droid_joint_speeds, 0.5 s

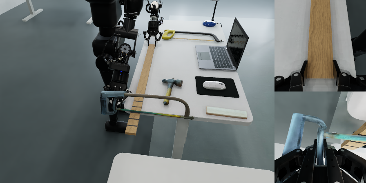R joints 67 -16 -96 73 72 -20 -1, 184 -610 48, -8 -72 -69, 98 5 -17, 14. L joints -58 18 27 -71 -55 -8 16, 265 85 16, 1 -61 -79, -100 -3 1, 46. Camera 434 -1277 703, -16 76 -63, 98 19 -2

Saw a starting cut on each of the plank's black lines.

[-0.29, -0.19, 0.11, 0.52, 0.22, -0.26, 0.88, 1.00, 0.00, 0.00, 0.00, 0.01, 0.00, 0.00, 0.00, 1.00]
